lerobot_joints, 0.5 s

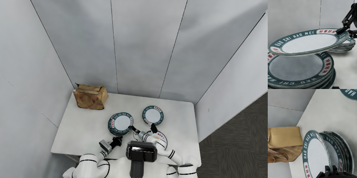R joints 18 112 -136 -102 -166 -39 280, 345 71 140, 51 65 -56, -32 -46 -83, 8. L joints 13 -108 134 55 -1 41 -14, 293 138 35, 76 -55 -35, -59 -81 0, 0. Camera -94 24 1387, 54 3 -84, 8 -100 2
{"right_j1.pos": 17.8, "right_j2.pos": 112.1, "right_j3.pos": -135.8, "right_j4.pos": -102.0, "right_j5.pos": -165.7, "right_j6.pos": -38.8, "right_j7.pos": 279.5, "right_grip.pos": 13, "left_j1.pos": 12.6, "left_j2.pos": -108.2, "left_j3.pos": 134.0, "left_j4.pos": 54.8, "left_j5.pos": -0.9, "left_j6.pos": 41.3, "left_j7.pos": -14.1, "left_grip.pos": 0}

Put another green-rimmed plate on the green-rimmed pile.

{"right_j1.pos": 17.5, "right_j2.pos": 91.0, "right_j3.pos": -129.3, "right_j4.pos": -103.7, "right_j5.pos": -142.5, "right_j6.pos": -28.4, "right_j7.pos": 273.1, "right_grip.pos": 0, "left_j1.pos": 13.5, "left_j2.pos": -108.2, "left_j3.pos": 134.3, "left_j4.pos": 55.5, "left_j5.pos": -0.8, "left_j6.pos": 41.3, "left_j7.pos": -13.5, "left_grip.pos": 0}
